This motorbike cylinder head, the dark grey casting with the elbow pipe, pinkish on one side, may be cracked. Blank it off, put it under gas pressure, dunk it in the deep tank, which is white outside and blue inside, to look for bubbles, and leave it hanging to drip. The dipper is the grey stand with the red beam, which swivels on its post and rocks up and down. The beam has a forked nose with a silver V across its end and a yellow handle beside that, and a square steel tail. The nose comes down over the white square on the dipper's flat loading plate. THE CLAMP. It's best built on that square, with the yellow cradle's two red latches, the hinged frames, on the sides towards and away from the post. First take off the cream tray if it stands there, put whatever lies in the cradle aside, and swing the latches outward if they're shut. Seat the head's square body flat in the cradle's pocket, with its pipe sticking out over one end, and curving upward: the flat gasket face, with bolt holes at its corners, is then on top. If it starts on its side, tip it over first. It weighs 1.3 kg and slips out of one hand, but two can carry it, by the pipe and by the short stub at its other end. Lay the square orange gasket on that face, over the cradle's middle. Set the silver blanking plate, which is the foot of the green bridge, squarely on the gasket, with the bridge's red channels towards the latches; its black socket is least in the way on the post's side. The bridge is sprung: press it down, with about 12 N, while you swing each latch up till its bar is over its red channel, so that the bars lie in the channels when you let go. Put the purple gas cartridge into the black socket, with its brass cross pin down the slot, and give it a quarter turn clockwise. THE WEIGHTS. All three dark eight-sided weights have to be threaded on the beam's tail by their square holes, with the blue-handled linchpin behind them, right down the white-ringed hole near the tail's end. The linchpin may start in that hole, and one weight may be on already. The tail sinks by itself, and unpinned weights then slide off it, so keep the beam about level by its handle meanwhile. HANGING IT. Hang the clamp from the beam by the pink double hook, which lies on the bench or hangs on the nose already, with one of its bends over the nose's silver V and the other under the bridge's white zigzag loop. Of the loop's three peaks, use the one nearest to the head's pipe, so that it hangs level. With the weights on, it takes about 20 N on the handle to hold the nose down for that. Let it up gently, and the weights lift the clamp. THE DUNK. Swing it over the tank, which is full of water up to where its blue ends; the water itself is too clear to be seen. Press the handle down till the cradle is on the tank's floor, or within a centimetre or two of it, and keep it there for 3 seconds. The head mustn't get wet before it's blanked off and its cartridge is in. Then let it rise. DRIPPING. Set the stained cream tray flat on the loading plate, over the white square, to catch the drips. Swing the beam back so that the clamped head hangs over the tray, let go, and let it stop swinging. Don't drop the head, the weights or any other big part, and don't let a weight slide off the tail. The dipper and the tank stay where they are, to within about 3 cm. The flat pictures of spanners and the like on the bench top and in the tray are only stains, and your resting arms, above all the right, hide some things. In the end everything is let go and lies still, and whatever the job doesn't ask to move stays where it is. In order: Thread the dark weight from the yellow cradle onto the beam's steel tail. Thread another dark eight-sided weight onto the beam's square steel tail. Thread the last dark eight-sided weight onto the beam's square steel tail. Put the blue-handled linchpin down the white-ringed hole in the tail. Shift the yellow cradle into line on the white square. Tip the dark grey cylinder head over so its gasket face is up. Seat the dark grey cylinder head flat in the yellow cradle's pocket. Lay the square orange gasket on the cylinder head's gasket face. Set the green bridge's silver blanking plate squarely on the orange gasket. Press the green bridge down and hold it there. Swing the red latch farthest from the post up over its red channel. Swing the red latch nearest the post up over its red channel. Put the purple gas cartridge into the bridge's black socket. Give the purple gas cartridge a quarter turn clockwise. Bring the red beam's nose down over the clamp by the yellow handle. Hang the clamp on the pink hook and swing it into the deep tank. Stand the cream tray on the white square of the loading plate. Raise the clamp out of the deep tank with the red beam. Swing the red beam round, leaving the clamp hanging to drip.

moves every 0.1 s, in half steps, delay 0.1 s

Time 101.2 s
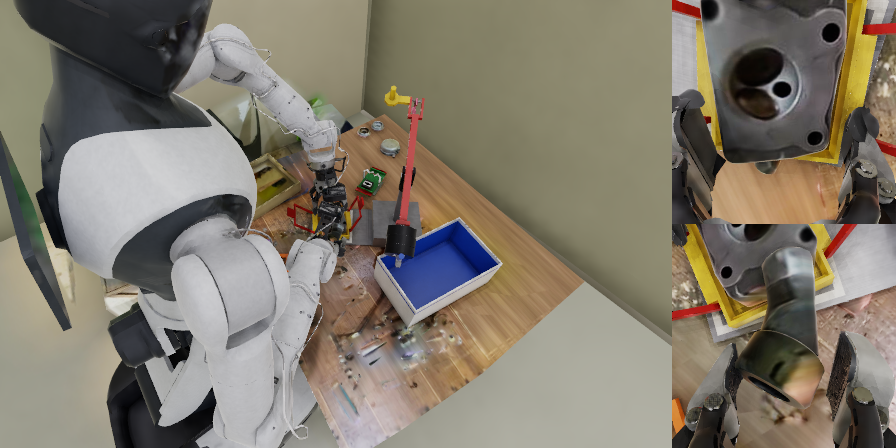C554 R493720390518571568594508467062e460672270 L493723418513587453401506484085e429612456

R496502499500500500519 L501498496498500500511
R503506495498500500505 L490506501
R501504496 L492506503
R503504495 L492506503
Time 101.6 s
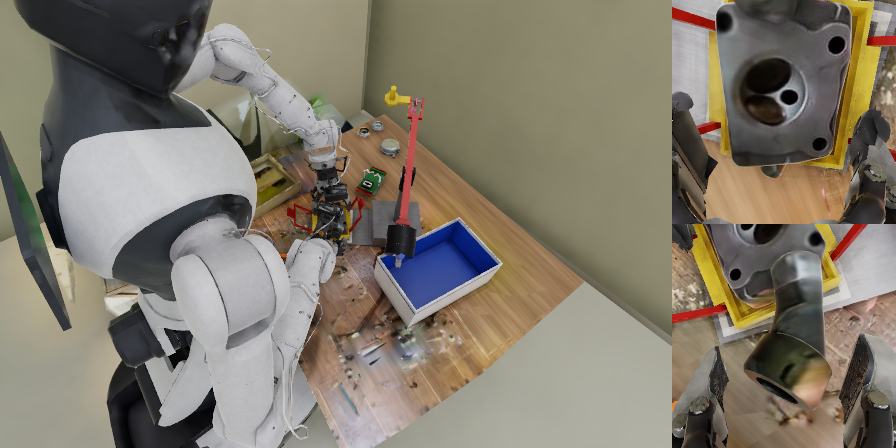C554 R492719390517570569594509468082e460672270 L494722417514586452402507484097e429612455

R503504495 L494504503
R502504498 L496502501
hold
hold
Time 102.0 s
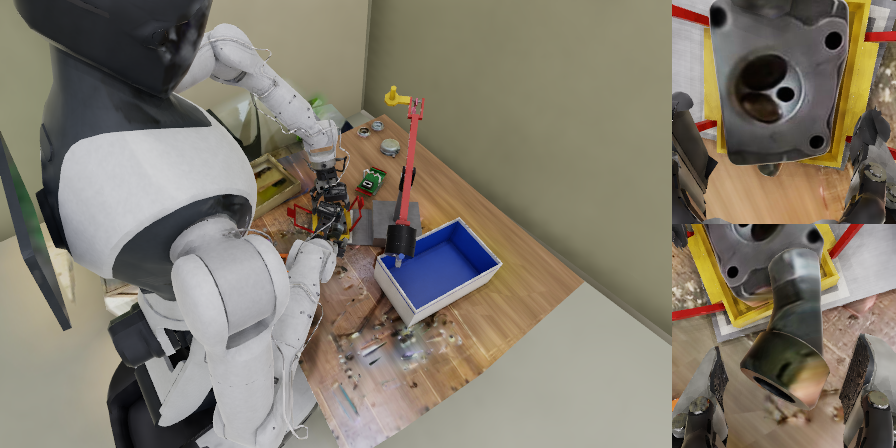C554 R492720390517571569594509468082e460671270 L494723417513587452402506484097e428611456

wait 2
R499468490 L497470507
R497436482 L495438511
R512412496 L480424515504504499500
R524410511 L459426510508508499500
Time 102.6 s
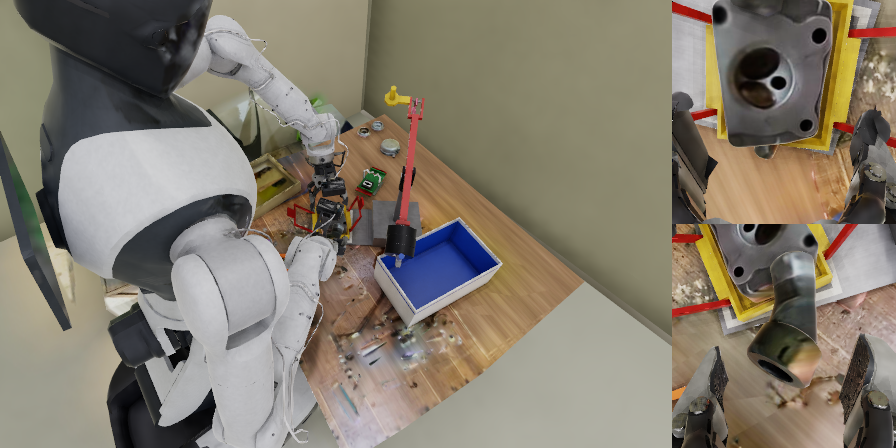C554 R492711387516572568594509468082e461671270 L491714419512587453401505485097e425606459

R540418527 L440448505510508501460
R544430536 L437464501510508503460
R544440538 L435474497508510503460
R528460524 L436476489510510503460
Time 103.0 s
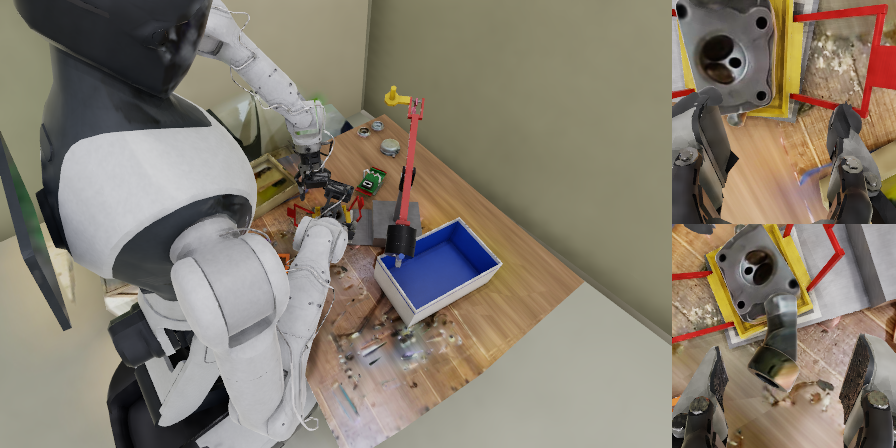C554 R500697393516571568594509468082e466674276 L478706419508591458400505491054e417596463

R512484510 L433480481512510502472
L440482474510508503486
L454492458510506503500
L465502442510506503500
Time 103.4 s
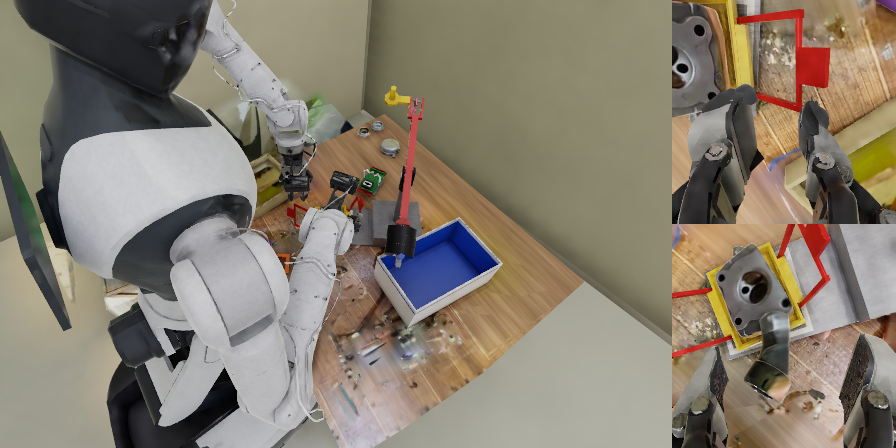C554 R501696394517571569594509468082e468674279 L467704415504594467400503496026e413592464

L469506438508506503500
L481512436508504501500
L490516429506502501500
L492516426507502503500e546532483
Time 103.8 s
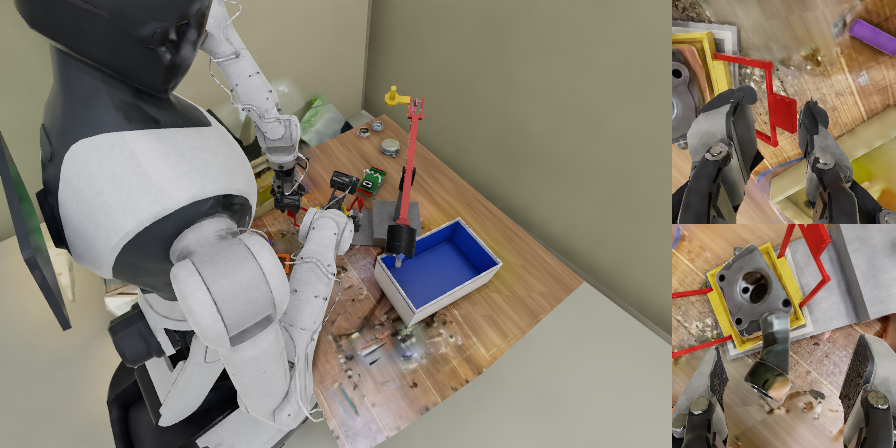C554 R501696394517571569594509468082e468674279 L463706404502596472400502498026e418592462

L492518430507502503500e546536479
L493518426504502501500
L494518432504502501500
Re512498496 L496510456
